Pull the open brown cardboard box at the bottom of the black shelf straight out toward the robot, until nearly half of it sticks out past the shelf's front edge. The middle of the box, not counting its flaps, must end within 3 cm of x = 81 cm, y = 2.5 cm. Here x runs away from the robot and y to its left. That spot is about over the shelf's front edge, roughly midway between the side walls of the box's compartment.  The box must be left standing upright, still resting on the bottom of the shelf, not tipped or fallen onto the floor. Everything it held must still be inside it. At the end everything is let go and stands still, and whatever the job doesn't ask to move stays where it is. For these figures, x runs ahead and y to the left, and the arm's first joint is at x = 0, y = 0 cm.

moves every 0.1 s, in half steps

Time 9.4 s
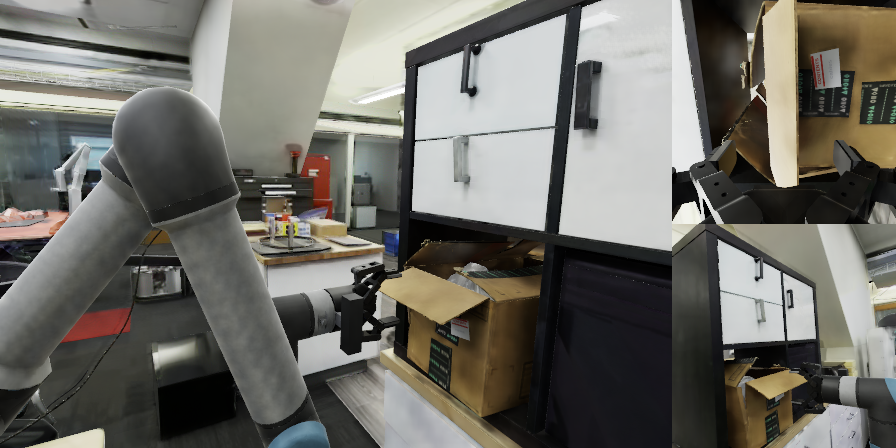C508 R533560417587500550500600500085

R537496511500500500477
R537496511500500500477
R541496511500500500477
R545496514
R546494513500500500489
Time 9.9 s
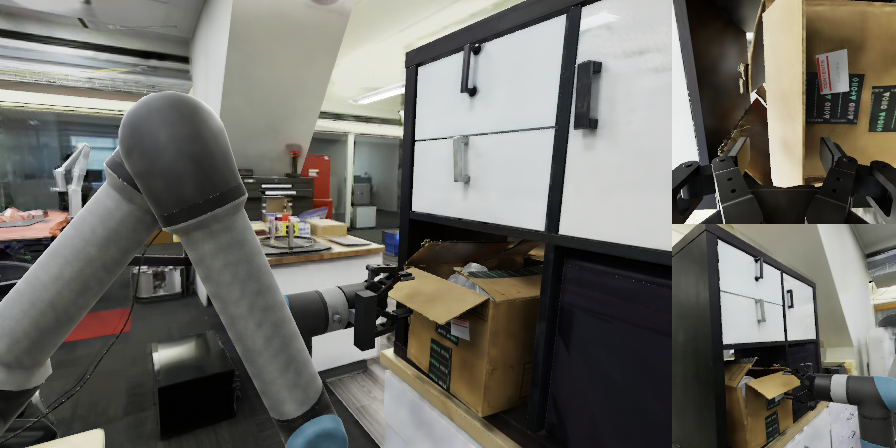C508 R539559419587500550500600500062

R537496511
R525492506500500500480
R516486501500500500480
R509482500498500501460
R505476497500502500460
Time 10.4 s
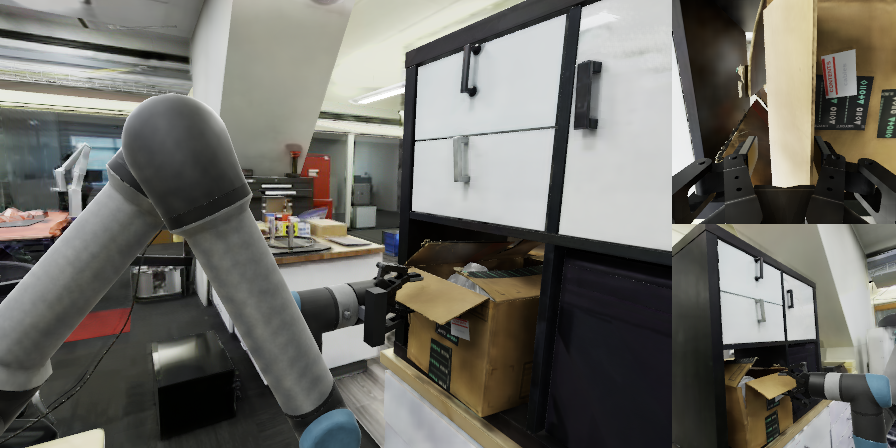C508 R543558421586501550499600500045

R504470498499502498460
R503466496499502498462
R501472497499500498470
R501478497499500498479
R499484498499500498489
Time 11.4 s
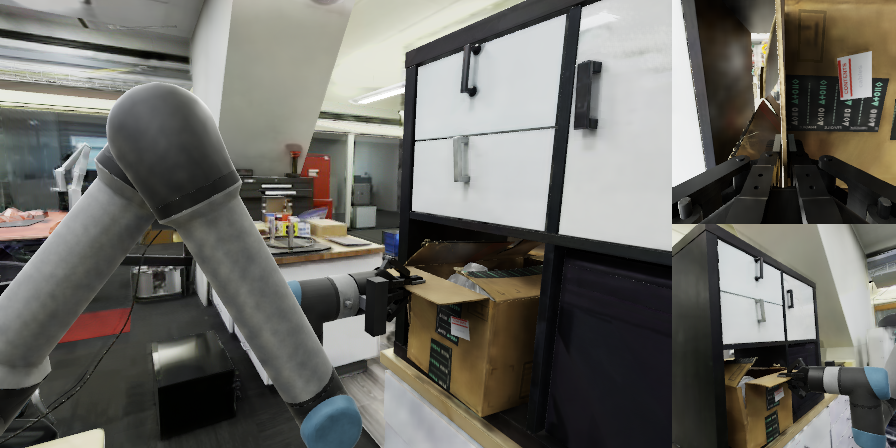C508 R543554421587500550500600500004

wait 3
R495492494
R490486489
R481486480
R473486473
R467488469
R471490472
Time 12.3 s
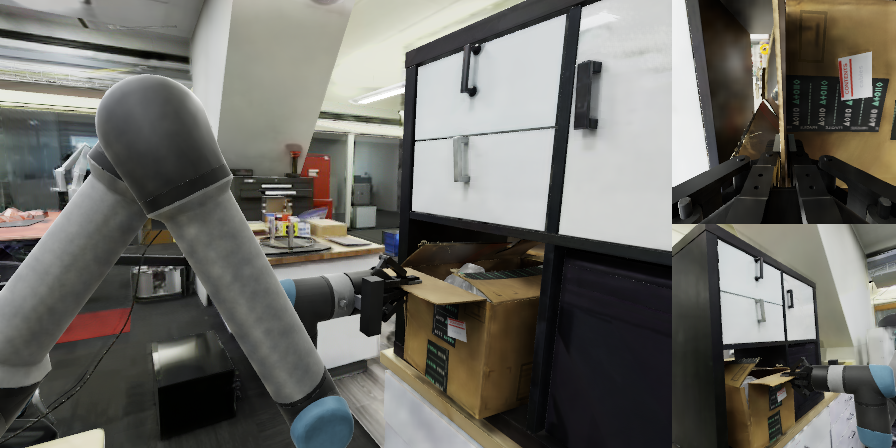C508 R540554418587502550499600499004

R470490470
R469490468
R466490467
R463488465
R462488463
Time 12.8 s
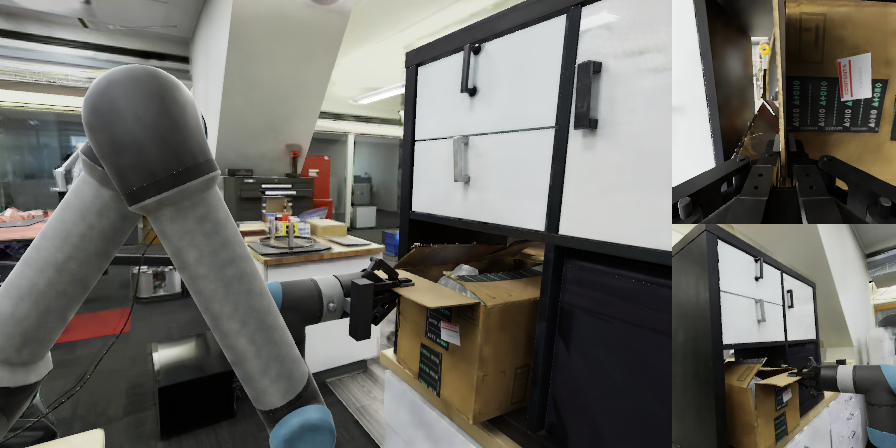C508 R536554414587502550498600499004

R467488469
R467488469
R467490469
R466490466
R463488465
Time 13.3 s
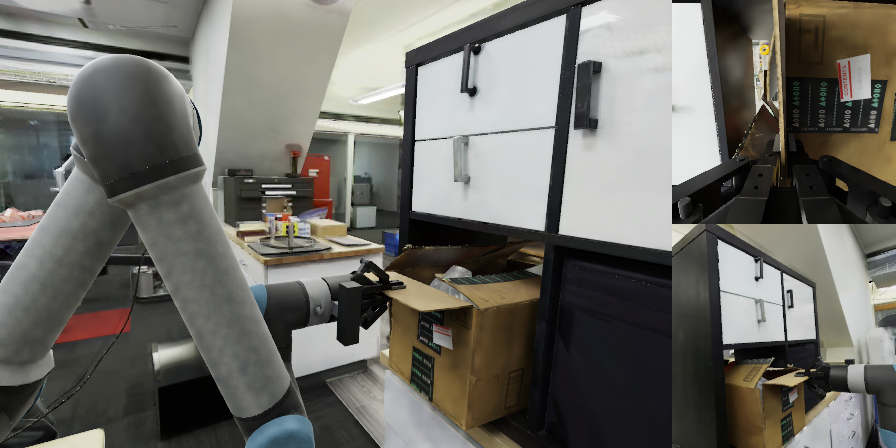C508 R531554410587502550498600499004

R462488463
R467488469
R466488467
R466488467
R466490466
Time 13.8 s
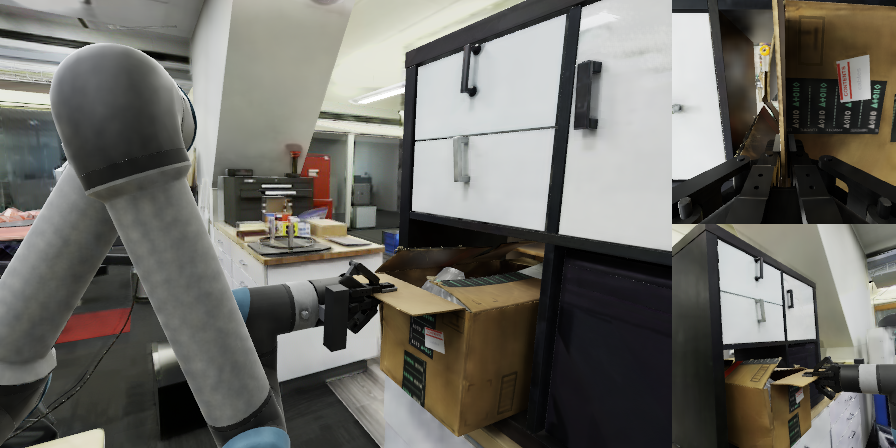C508 R526554406587502550498600499004

R465490464
R466488466
R467488469
R470488470
R471488472
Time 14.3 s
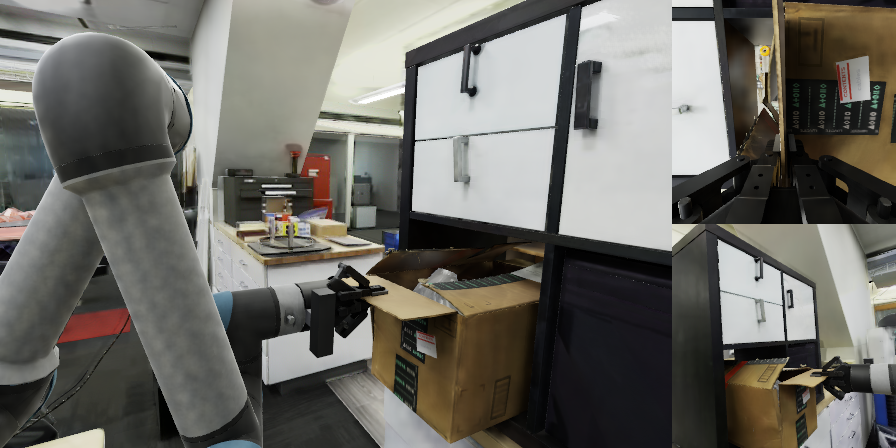C508 R521554401587502550498600499004

R474490475
R475490476
R478488477
R479488479
R480488481
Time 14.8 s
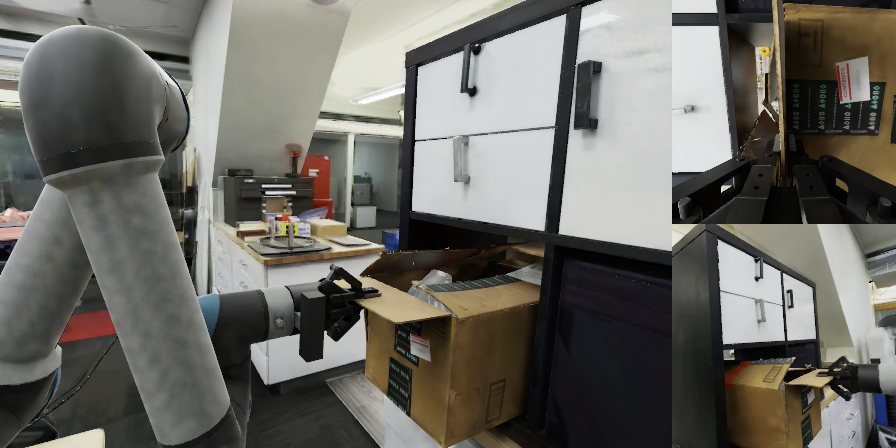C508 R518554398587502550498600499004

R482488482
R483488484
R486488485
R487488486
R488488488
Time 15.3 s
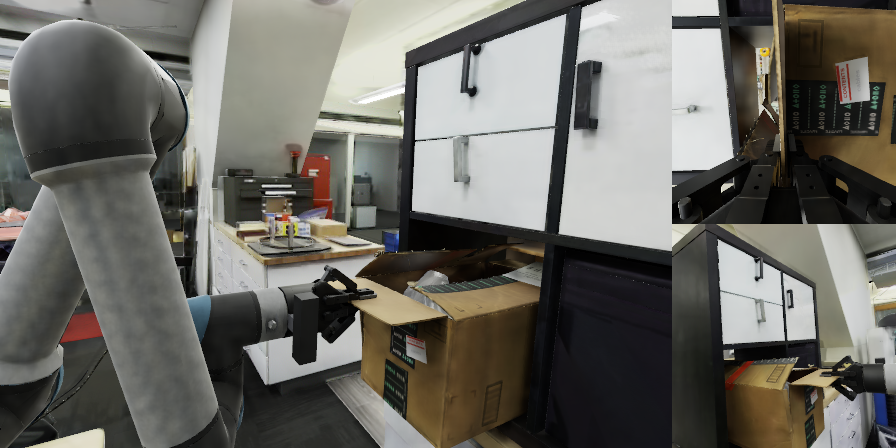C508 R516554396587502550498600499004

R489490487
R490490489
R491490491
R491492491
R492492493
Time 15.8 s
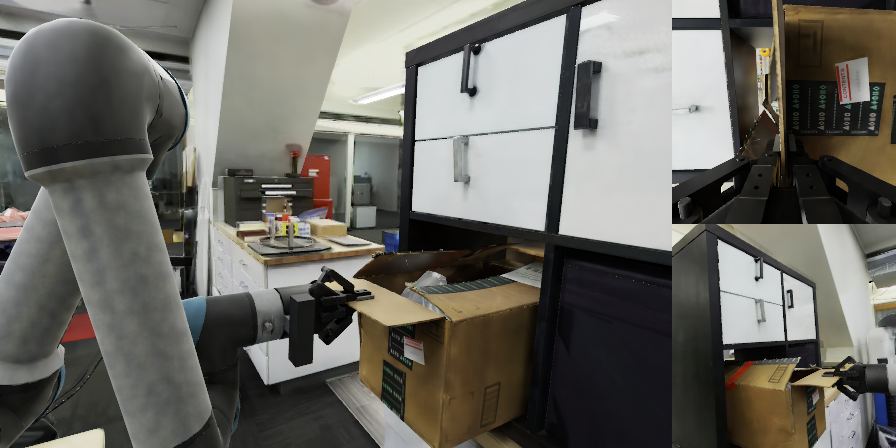C508 R515554395587502550498600499004

R494494492
R494494492
R494496492
R494498492
R494500492
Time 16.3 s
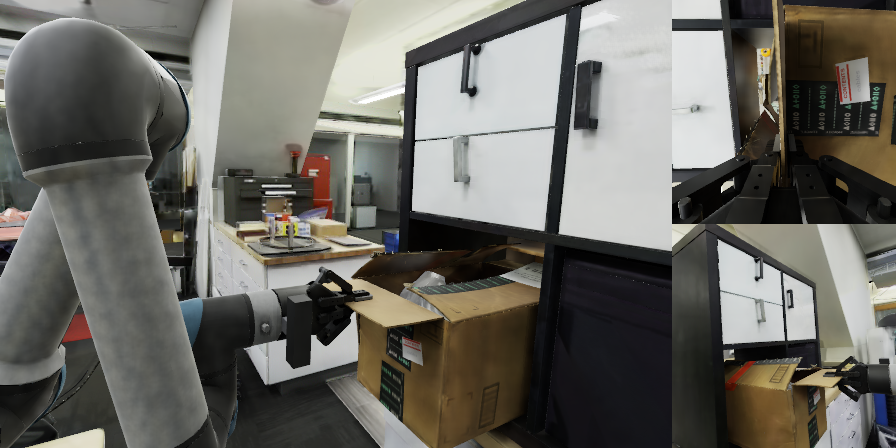C508 R514554395587501550499600500004

R494500492
R494500492
R495500494
R497500495
R497498495
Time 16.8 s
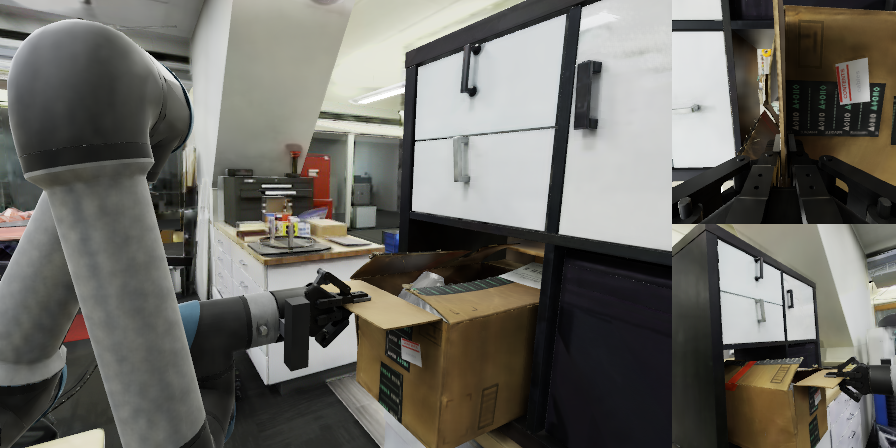C508 R513554394587501550499600500004

R498498496
R498498496
R498498496
R498498496
R498498496
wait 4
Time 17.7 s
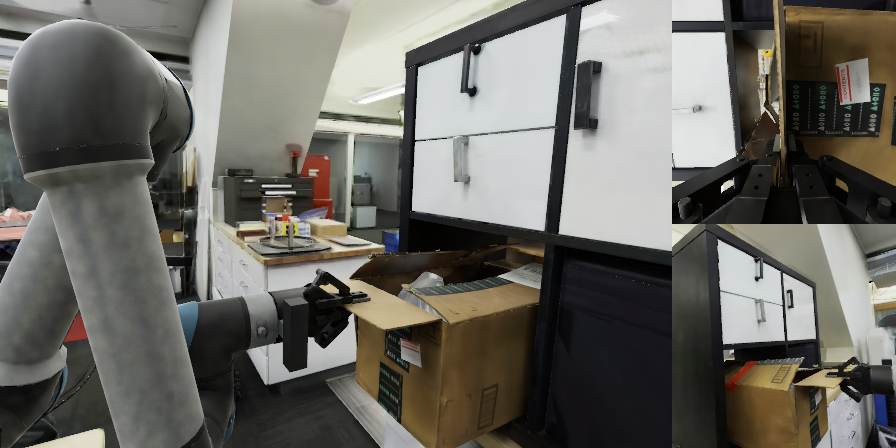C508 R513554394587501550500600500004

hold
hold
R500502500500500500515
R500504500500500500515
R497510499500500500534
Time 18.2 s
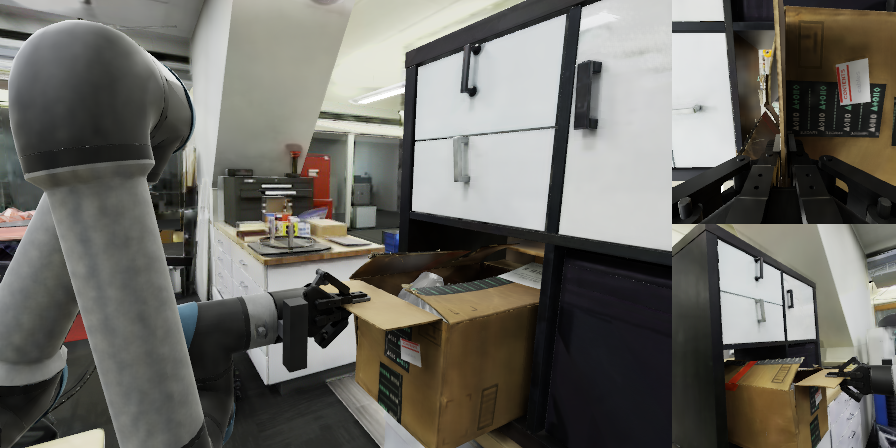C508 R513554394587500550500600500008

R494516496500500500534
R485518492500500500540
R476518487500500500540
R472516483500500500532
R469514482499500503526
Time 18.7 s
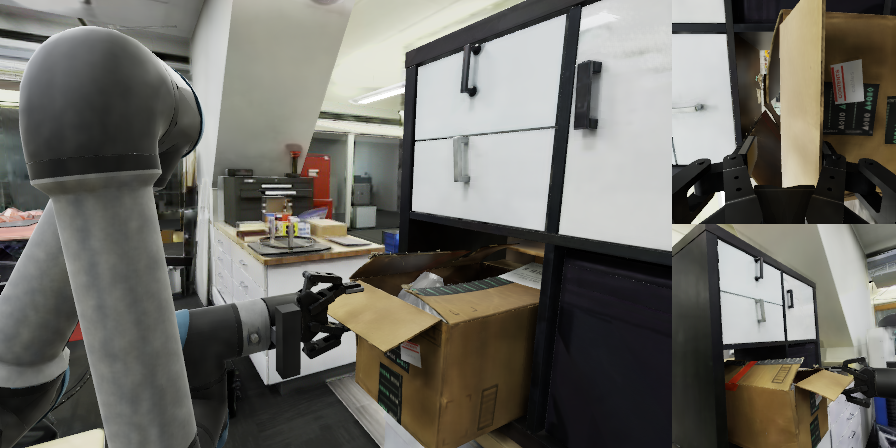C508 R510556392587499550501600500054

R470512484499500503514
R476510487499500503506
R479508488499500503522
R480506490501500502521
R480506490501498502521
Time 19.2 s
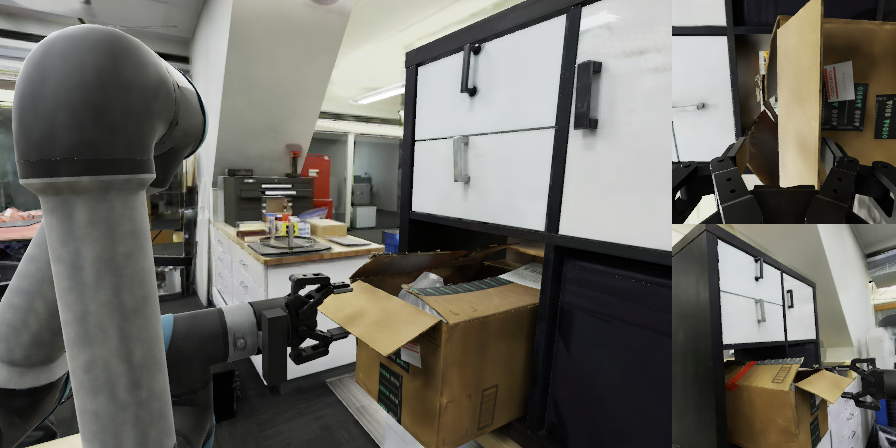C508 R507556390587499549501600500070

R481504489501498502521
R482506491501498502509
R485506492
R485506492
R486506494
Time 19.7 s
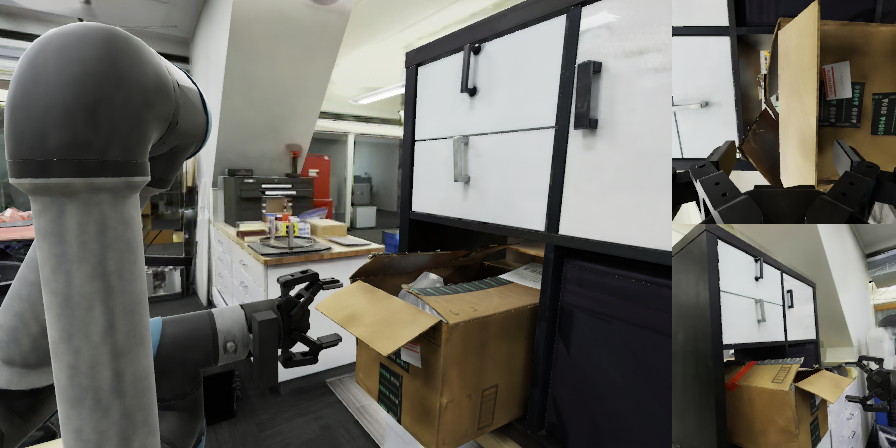C508 R504556388587499550501600500085

R488506493
R488506494
R491506495
R491506495
R492506497
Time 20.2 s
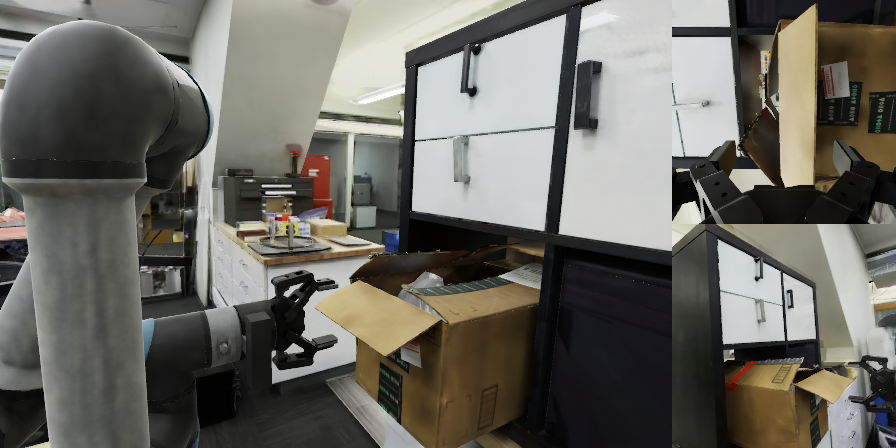C508 R502556387587499550501600500085

R494506496
R494504496
R494504496
R494504496
R494504496
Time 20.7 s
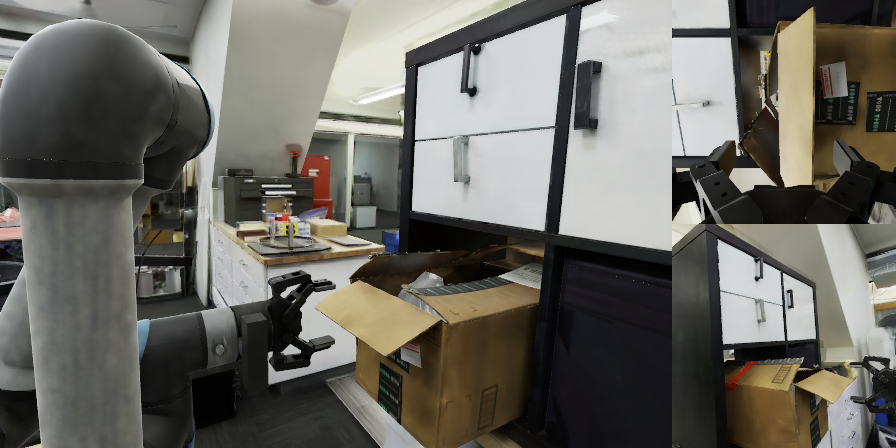C508 R501556387587499550501600500085

R492504497
R492504497
R492504497
R494504496
R496504497
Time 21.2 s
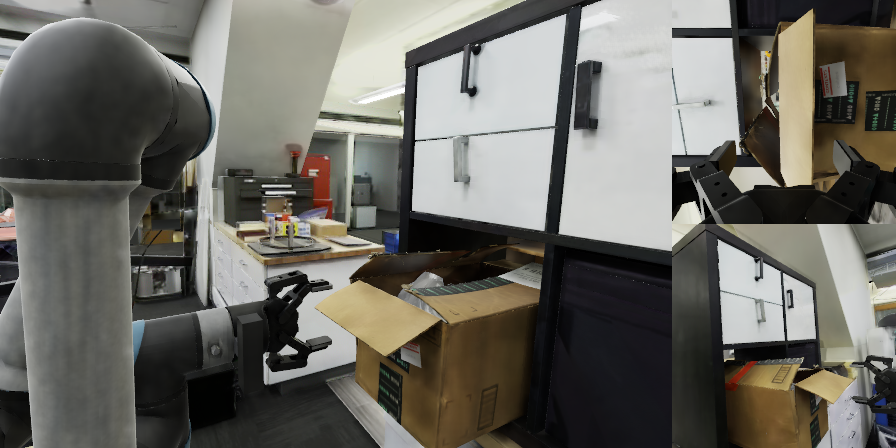C508 R500556386587499550501600500085

R497504499
R500504500
R500504500
R501504502
R501504502
R501504502
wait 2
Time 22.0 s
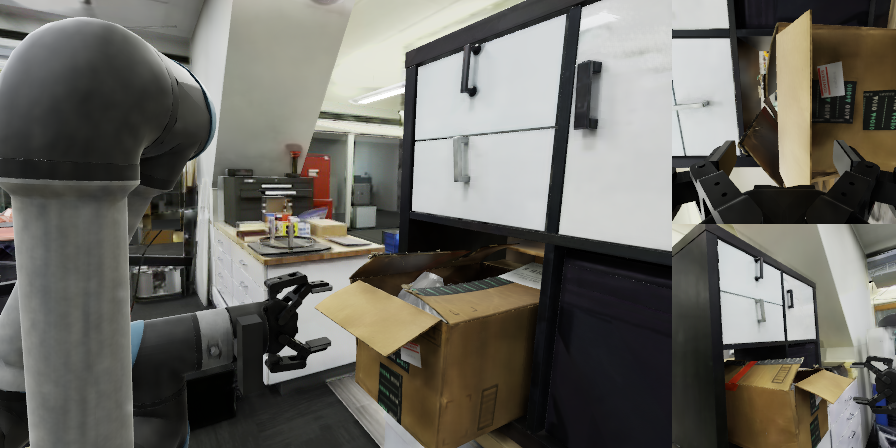C508 R500557386587500550500600500085

hold
hold
hold
hold
hold
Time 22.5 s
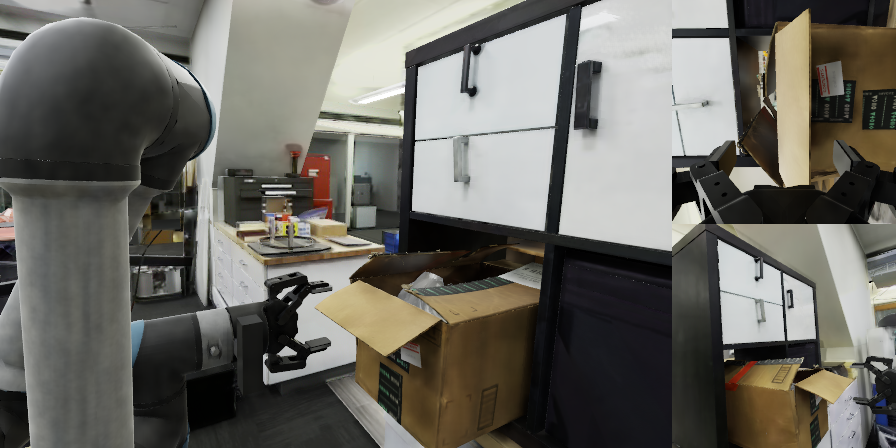C508 R500557386587500550500600500085

hold
hold
hold
hold
hold
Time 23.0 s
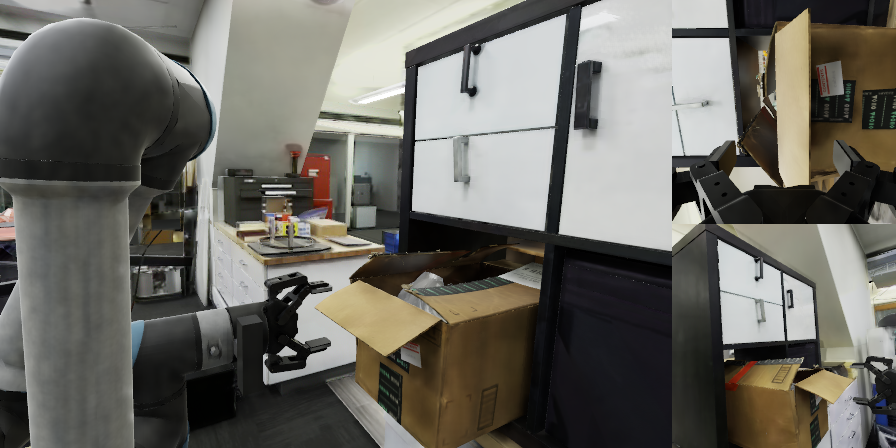C508 R500557386586500550500600500085

hold
hold
hold
hold
hold
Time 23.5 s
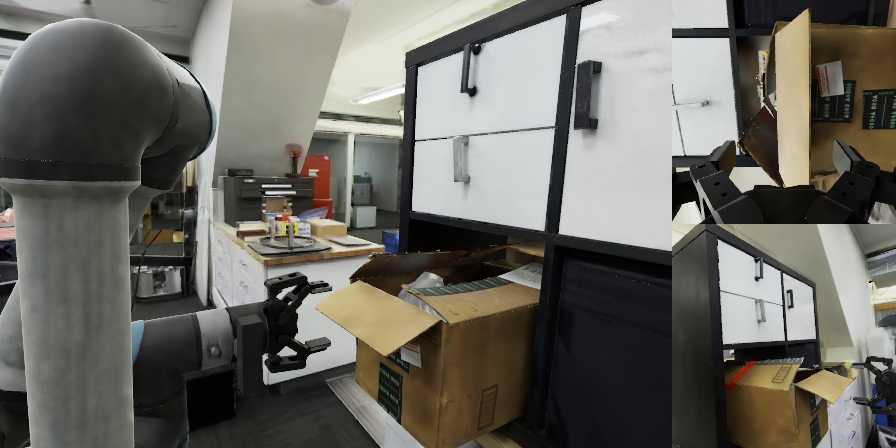C508 R500557386586500550500600500085

done
